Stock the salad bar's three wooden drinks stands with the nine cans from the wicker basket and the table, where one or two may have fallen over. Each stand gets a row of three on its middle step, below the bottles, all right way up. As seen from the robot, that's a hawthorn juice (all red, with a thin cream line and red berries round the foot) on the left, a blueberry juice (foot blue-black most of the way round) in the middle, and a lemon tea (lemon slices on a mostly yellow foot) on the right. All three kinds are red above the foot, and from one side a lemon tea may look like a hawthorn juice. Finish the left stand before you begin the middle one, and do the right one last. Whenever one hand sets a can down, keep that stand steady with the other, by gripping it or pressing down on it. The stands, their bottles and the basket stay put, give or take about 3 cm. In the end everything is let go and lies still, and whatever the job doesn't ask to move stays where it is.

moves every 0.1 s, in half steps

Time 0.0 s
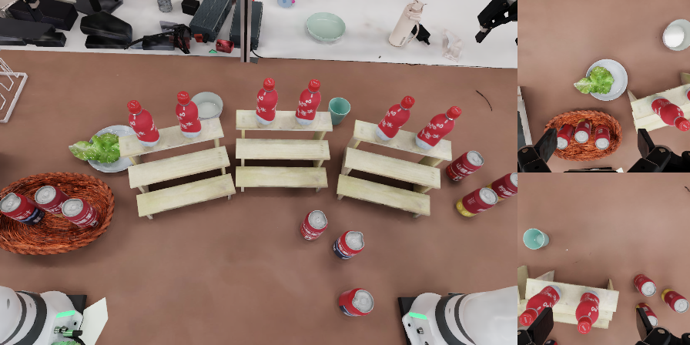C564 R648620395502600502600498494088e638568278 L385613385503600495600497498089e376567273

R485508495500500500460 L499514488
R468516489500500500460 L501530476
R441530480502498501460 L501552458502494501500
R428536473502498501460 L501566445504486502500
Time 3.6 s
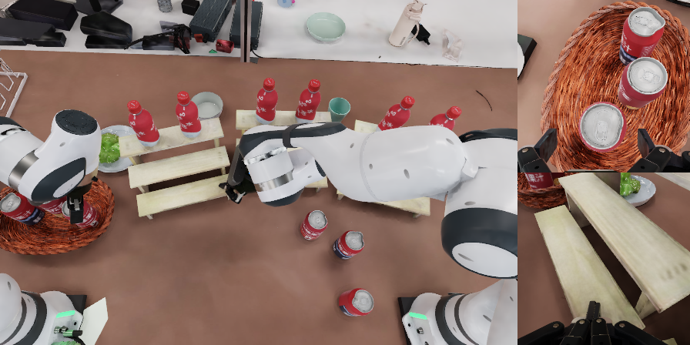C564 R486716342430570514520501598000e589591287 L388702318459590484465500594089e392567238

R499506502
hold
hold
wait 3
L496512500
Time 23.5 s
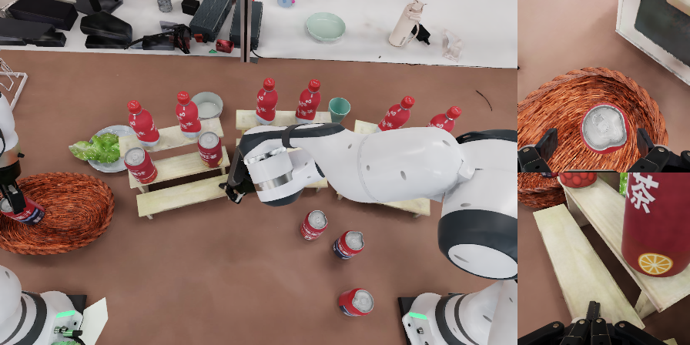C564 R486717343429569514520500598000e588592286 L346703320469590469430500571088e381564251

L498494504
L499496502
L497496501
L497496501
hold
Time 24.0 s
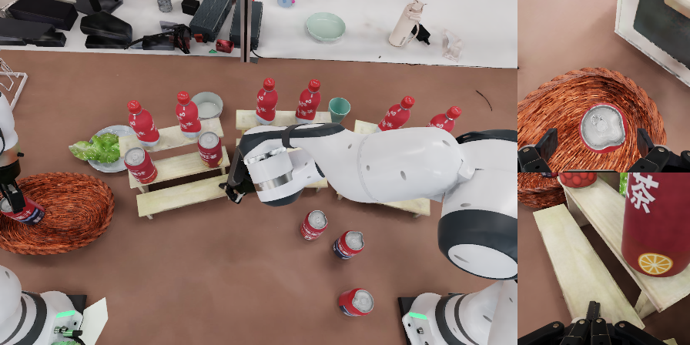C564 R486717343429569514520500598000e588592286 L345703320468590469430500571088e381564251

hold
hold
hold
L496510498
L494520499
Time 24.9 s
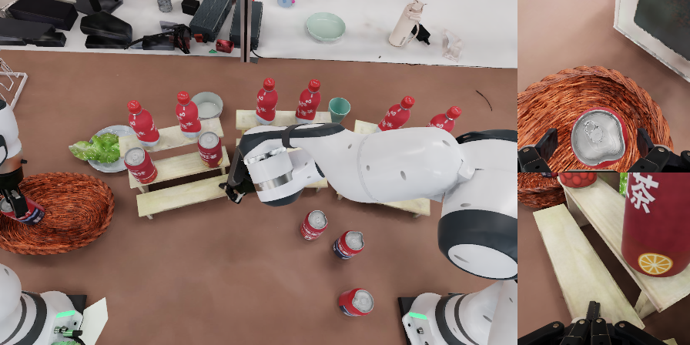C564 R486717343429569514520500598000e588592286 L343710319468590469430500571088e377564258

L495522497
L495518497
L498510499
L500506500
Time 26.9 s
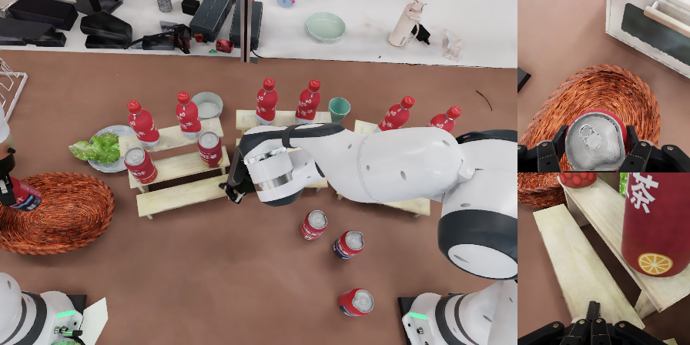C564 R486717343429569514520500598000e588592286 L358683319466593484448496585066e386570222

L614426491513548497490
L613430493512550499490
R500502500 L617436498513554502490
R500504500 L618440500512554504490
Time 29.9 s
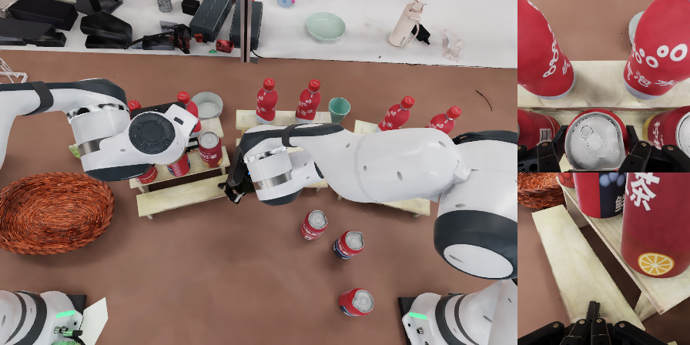C564 R485718343429569515520500598000e588592287 L453686354487590542596500529066e388565258

R506518496
R506518496
R506518496
R506518496
R506518496
R506518496
R506518496
R506518496 L500498500500500500514
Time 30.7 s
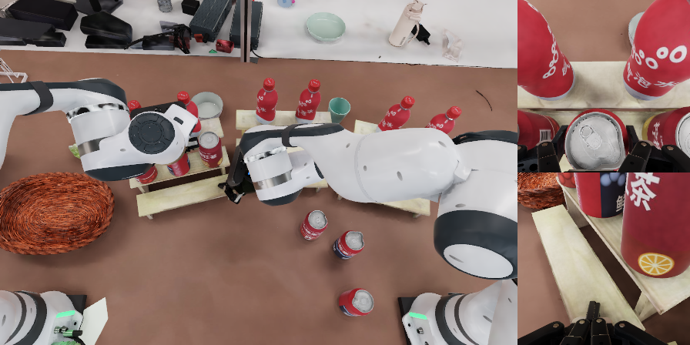C564 R485718343429569515520500598000e588592287 L453686354487590542596500529066e388565257

R506518496 L500498500500500500510
R506518496 L503484495500500500510
R506518496 L504474488500500500505
R506518496 L503460472503502499500
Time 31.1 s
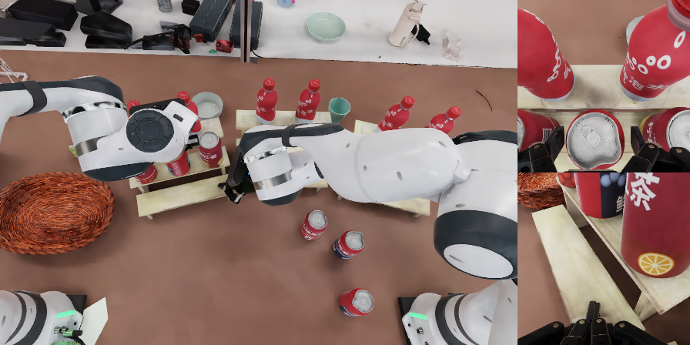C564 R485718343429569515520500598000e588592287 L454682353488589544596499528076e387565253

R506518496 L503454462505502498500
R506518496 L503450453500500500500
R506518496 L504450451492498503500
R506504496 L504460464492498503500
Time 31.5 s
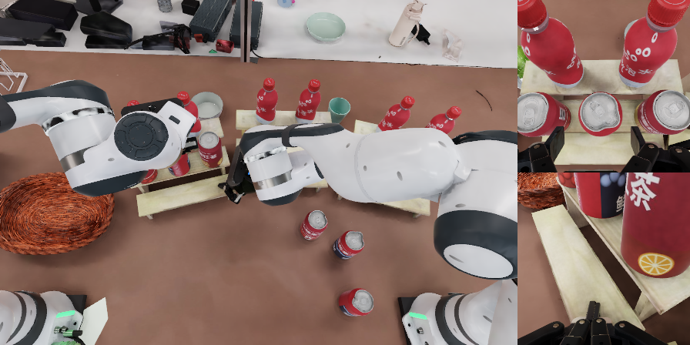C564 R485718343429569515520500598000e588592286 L456671345488589544596499528076e384565241

R509488495 L503470477
R520470492 L499492488
R528452489 L498502495
R527454491 L499506497
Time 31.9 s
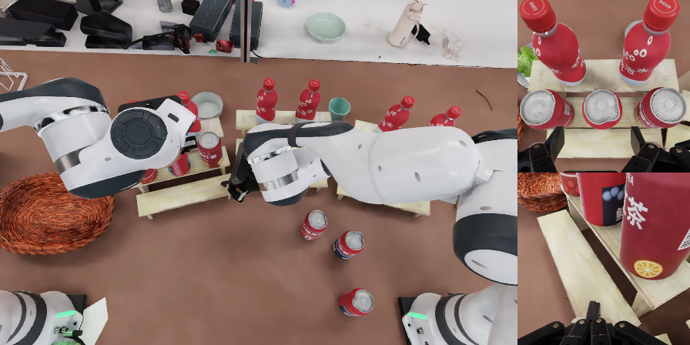C564 R488712342429569515520500598000e591588284 L456668343487589544596500529076e383565238

R521468493 L499506497
R509486495 L500506496
R504496497 L501504498
hold
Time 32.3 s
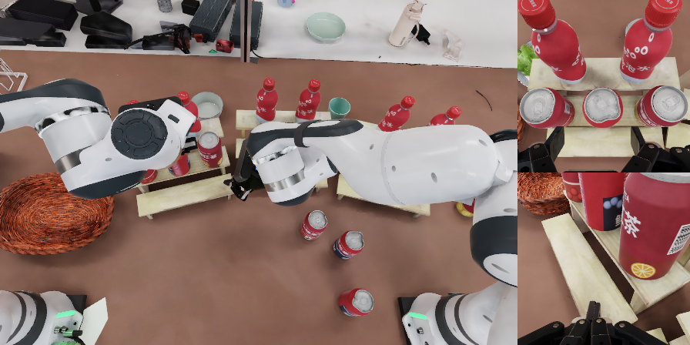C564 R490708342429569514520500598000e594585283 L456668343487589543596500529076e383565238

hold
hold
hold
hold
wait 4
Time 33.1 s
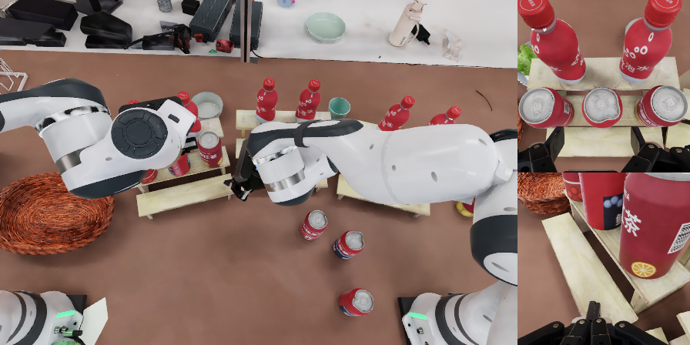C564 R490708342429569514520500598000e594584283 L456669343488589543596500528076e384565239

R519496494500500500540 L514508498500500500460
R536492486500500500540 L529518496500500500460
R568484476501496498540 L555536494501502503460
R584480470500494496540 L570544494503504504460
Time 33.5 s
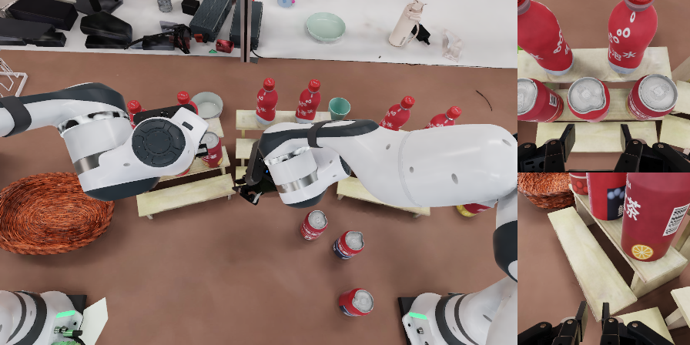C564 R500707338430571513519500598024e600580279 L464674341488590543596500527049e387565246

R611478461499484484540 L593554497508518506460
R621476455499476475540 L605558500513530511460
R627474447498476468540 L612564513519534507465
R626474444498478468540 L611566528523536503475
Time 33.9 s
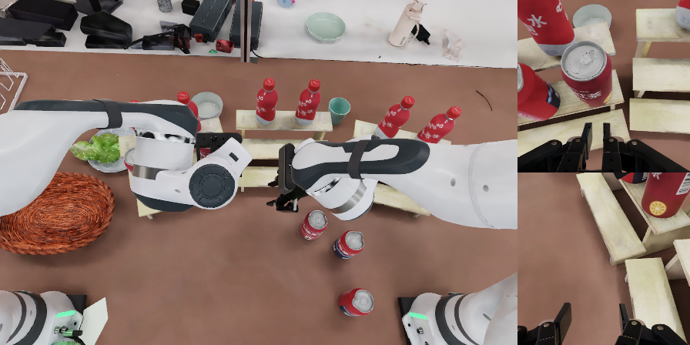C564 R522702330441581505504497600055e613570270 L483685340492586551600505508015e395568266

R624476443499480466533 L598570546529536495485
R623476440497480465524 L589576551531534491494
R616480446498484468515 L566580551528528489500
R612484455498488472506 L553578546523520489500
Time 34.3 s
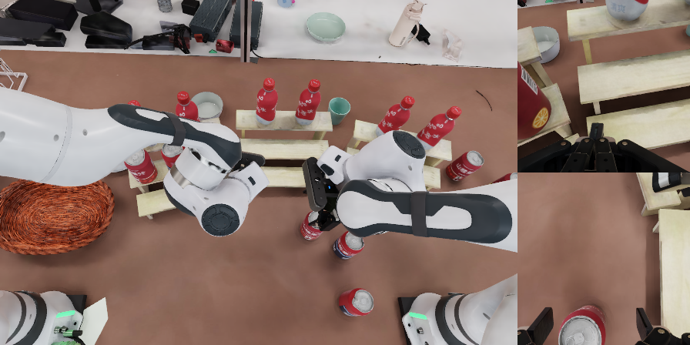C564 R550698317464593496488499599088e631564253 L502704351511572568598501483000e406580287

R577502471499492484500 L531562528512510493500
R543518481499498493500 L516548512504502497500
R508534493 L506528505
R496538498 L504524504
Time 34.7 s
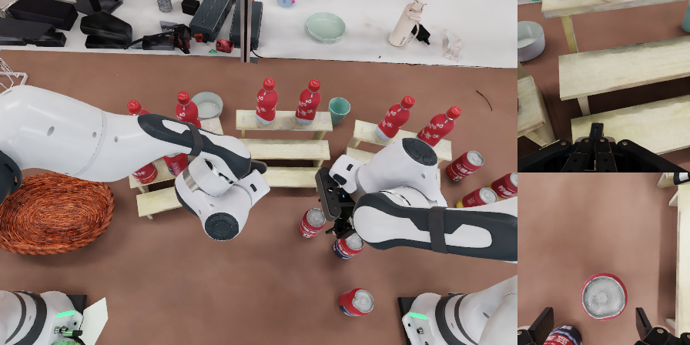C564 R559702313470595495486501599087e635564249 L505714354514570570598500480000e411587294

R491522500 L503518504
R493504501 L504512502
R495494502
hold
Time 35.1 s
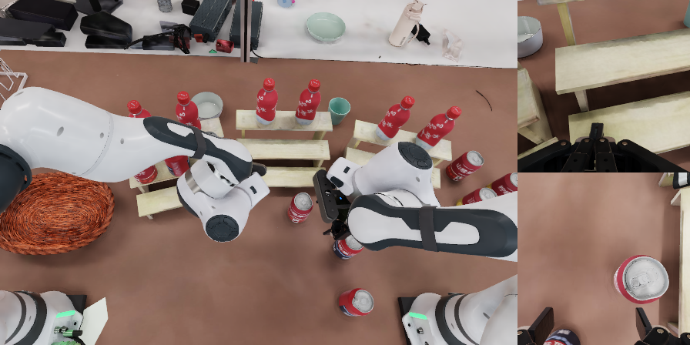C564 R558704313470595495486500599087e633564251 L505717354514570570598500480000e412589295

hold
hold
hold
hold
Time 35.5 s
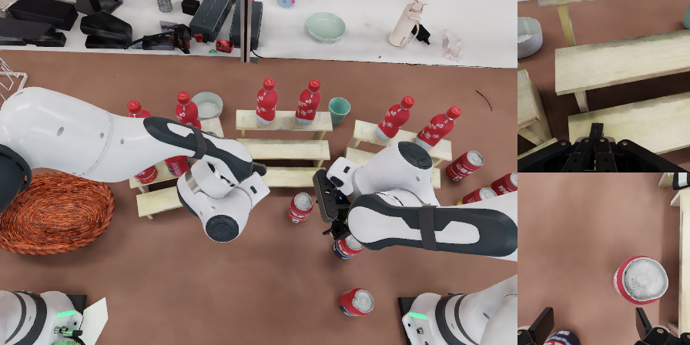C564 R558704314470595495486501599087e633564251 L505716354514570570598500480000e412589295

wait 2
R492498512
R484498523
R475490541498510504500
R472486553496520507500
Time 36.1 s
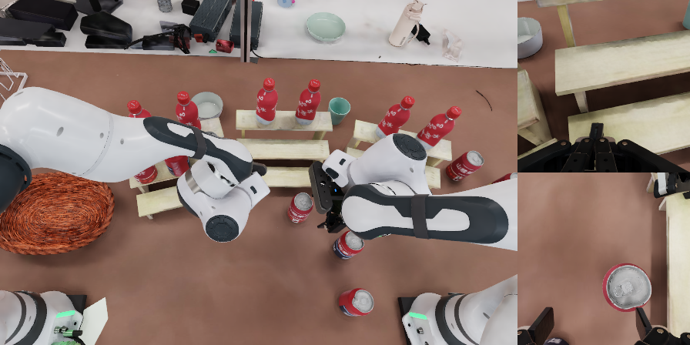C564 R554702320467594496491501600087e630564255 L505716354514570570598500480000e412589295

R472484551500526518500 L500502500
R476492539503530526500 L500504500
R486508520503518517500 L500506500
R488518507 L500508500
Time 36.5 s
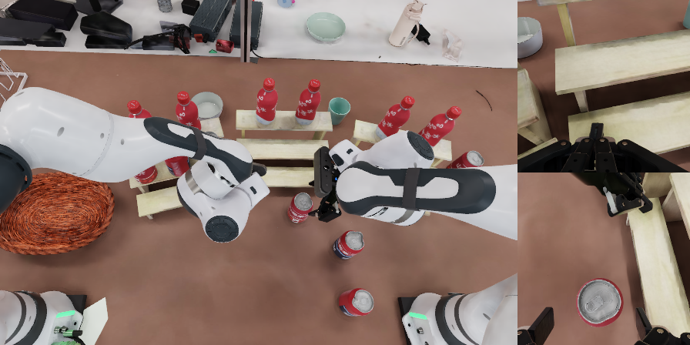C564 R550702326456590502507501600087e628565258 L505717354514570570598500480000e412589295

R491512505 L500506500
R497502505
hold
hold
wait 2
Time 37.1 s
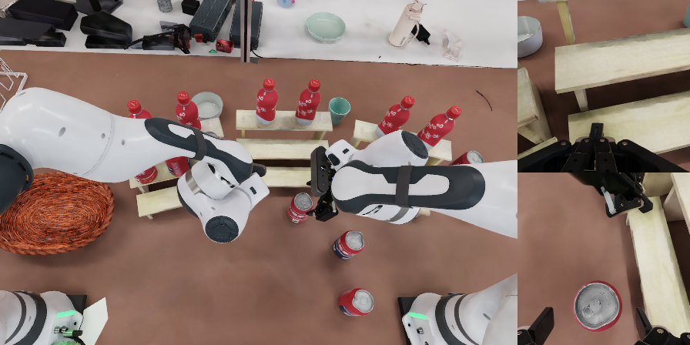C564 R549703327456590502507501600087e626565260 L505717354514570570598500480000e412589296

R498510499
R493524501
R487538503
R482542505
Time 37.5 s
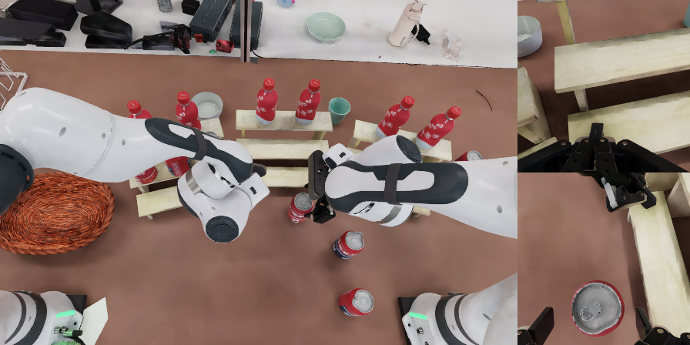C564 R548707327456590502507501600087e623566263 L505717354514570570598500480000e412589296

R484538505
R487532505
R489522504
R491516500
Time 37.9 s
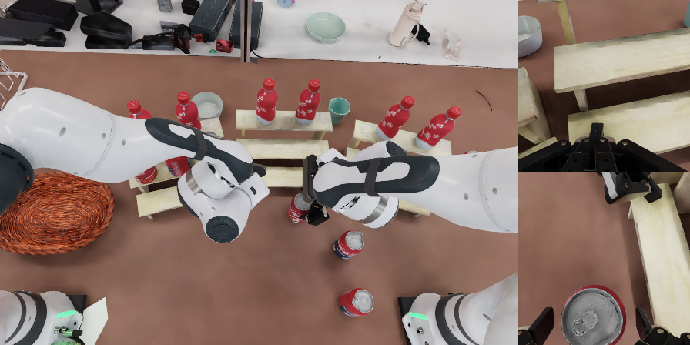C564 R546713327456590502507501600087e616568268 L505717354514570570598500480000e412589296

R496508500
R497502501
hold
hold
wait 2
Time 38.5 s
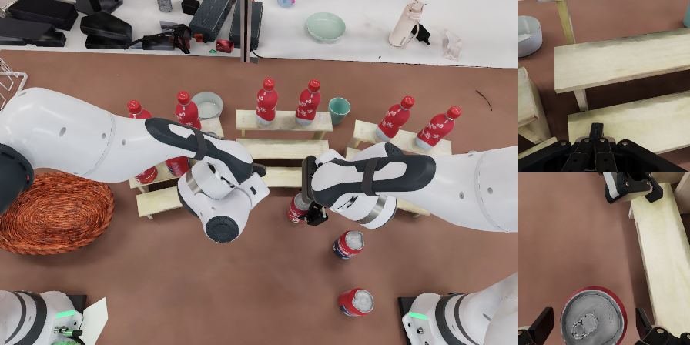C564 R545714327456590502507501600087e616569269 L505717354514570570598500480000e412589296

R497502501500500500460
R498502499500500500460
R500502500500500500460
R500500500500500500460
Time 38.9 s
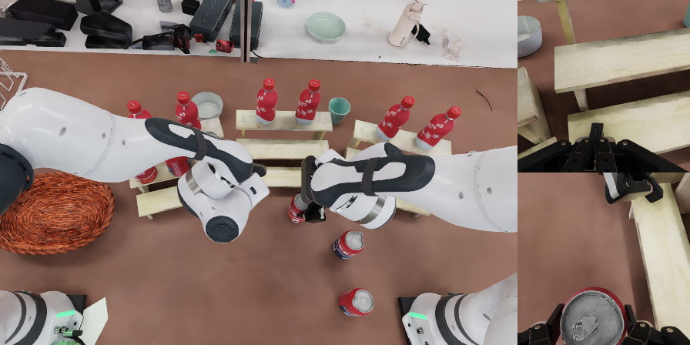C564 R545714327456590502507501600066e616569269 L505717354514570570598500480000e412589296

R500498500500500500460
R500498500500500500460
R500482500500500500460
R500466500
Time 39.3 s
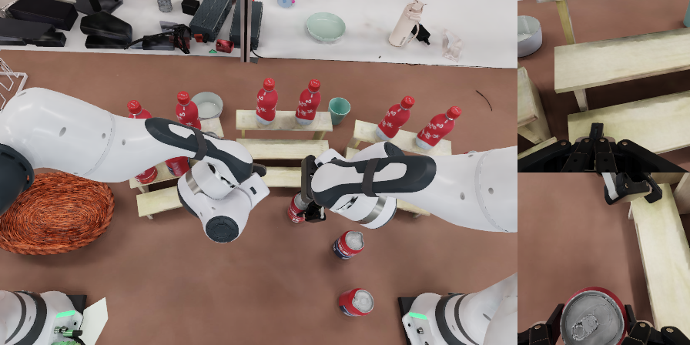C564 R545713328456590503507500600066e617568268 L505717354514570570598500480000e412589296

R500434504500504500490
R502416510497508501490
R501398530494524499490
R499392547492540498490
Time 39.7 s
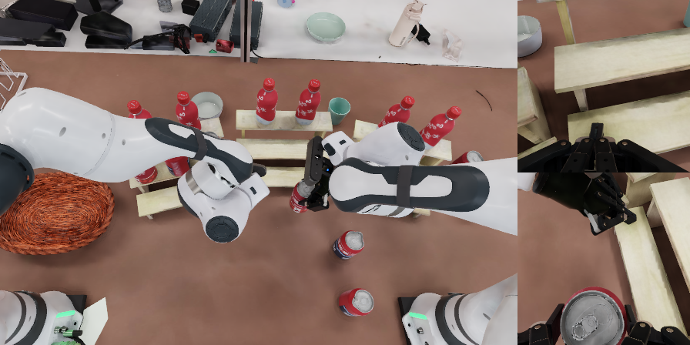C564 R545695332456590506521503598066e627565259 L505717354514570570598500480000e412589296

R492392565494550495490 L499502502
R484396568494554495490 L500504500
R473404578496556494490 L500506500
R465406585500558496490 L500506500
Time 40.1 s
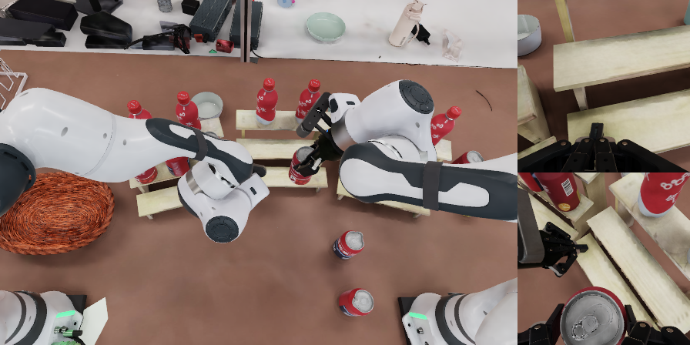C564 R542676345462591517553506585066e631564254 L505718354514570570598500480000e412590296

R448428579502554496490 L499504502
R435450573504550496490 L500506500
R423484560504546496490 L500508500
R419500551506544496490 L498510499
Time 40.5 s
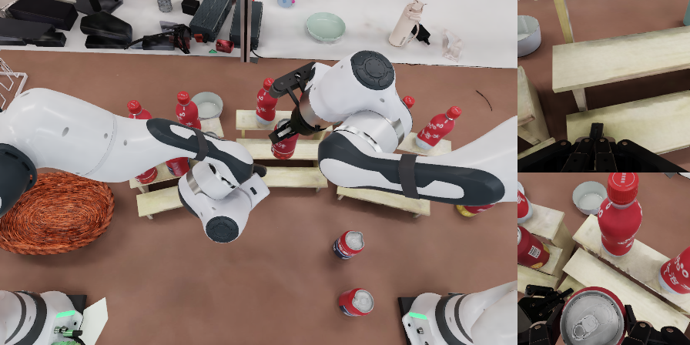C564 R527666361475591533583503555066e622567265 L505718354515569570598500480000e413590296

R412526543508538497490 L498512499
R407542539507532499490 L496514498
R427554531504518500490 L496516498
R450552529503506499490 L496518498
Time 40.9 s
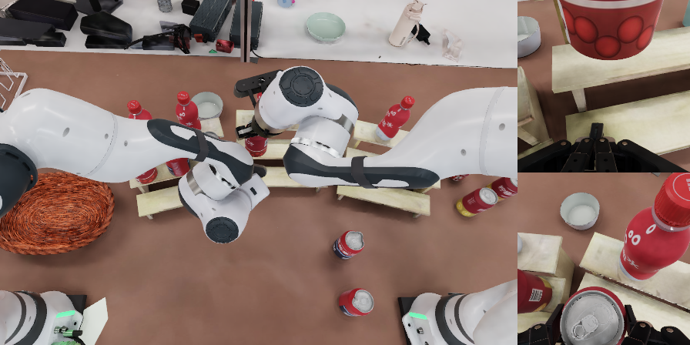C564 R511675367482590539592501540066e612573279 L505718354515569571598500480000e413590296

R482538522 L496518498
R492530516 L497518496
R498514508 L497518496
R500500504 L496518496
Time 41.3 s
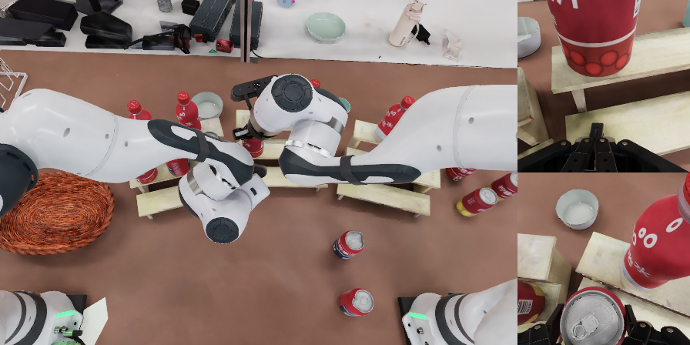C564 R508683370482590540592501539066e609577284 L505718354515569571598500480000e413590296

R497492501 L496518496
R500494500 L496518496
R502496501 L496518496
R502496501 L496518496
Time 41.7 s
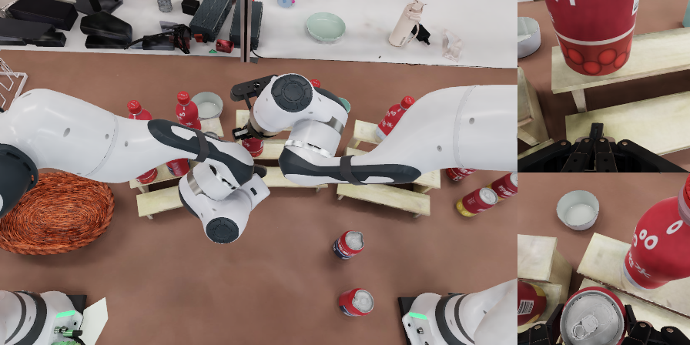C564 R508682370482590540592501539066e609577284 L505718354515569571598500480000e413590296

L496518496
L496518496
L496518496
L496518496
L496518496
L496518496
L496518496
L496518496
L496518496
L496518496
L496518496
R497508505 L496518496
R497516510 L496518496
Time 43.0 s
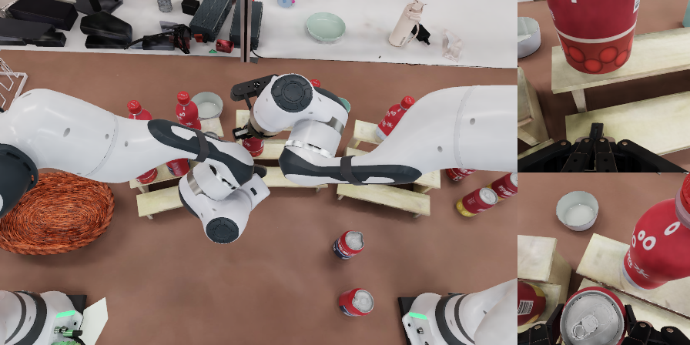C564 R509683370483590540592500539066e609577284 L505718354515569571598500480000e413590296

R496520509 L496518496
R495516506 L496518496
R496508503 L496518496
R496506503 L496518496
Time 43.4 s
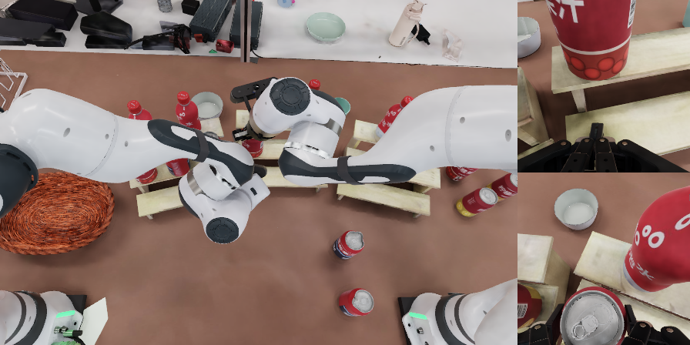C564 R508685371483590540592500539066e608578285 L505718354515569571598500480000e413590296

R498504504 L496518496
R496502503 L496518496
L496518496
L496518496
L496518496
L496518496
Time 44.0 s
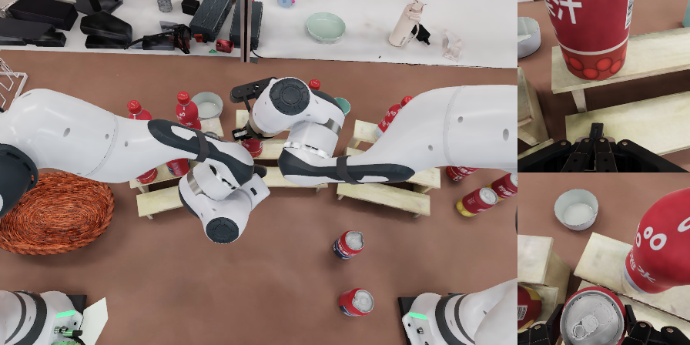C564 R508686372482590540592501539066e607578286 L505718354515569571598500480000e413590296

L496518496
L496518496
L496518496
L496518496
L496518496
L496518496
L496518496
R500500500500500500521 L496518496
R500500500500500500521 L496518496
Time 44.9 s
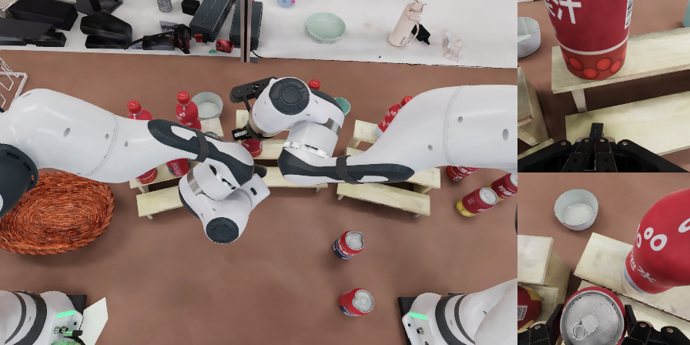C564 R508686372483590540592500539069e607578285 L505718354515569571598500480000e413590296

R504484493500500500521 L496518496
R506470487500500500516 L496518496
R521446475500502500507 L496518496
R533434469498504499500 L496518496
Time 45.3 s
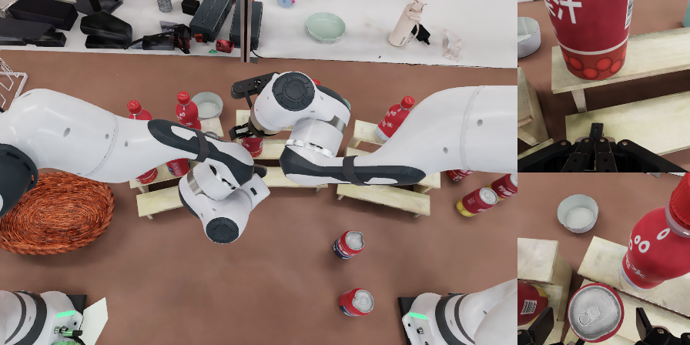C564 R510678369483590541593500538088e611575280 L505718354515569571598500480000e413590296

R566430461499514497500 L496518496
R589434455499522497500 L496518496
R600450433502536496500 L496518496
R596464418504546497500 L496518496
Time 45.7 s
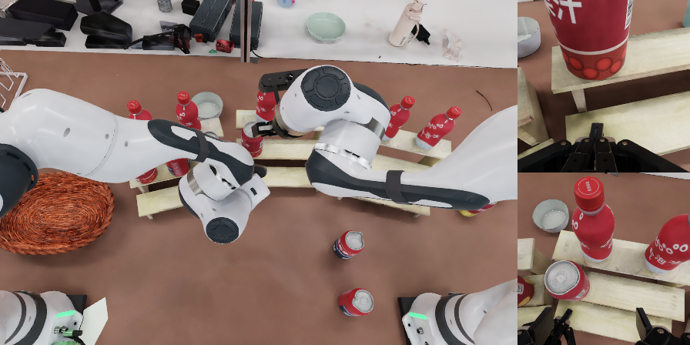C564 R527664359494590544598499517088e621567264 L505718354515569571598500480000e413590296

R577478398504550496500 L496518496
R568484386504552497500 L496518496
R556492378504554497500 L496512496
R550498375503554499500 L496506496
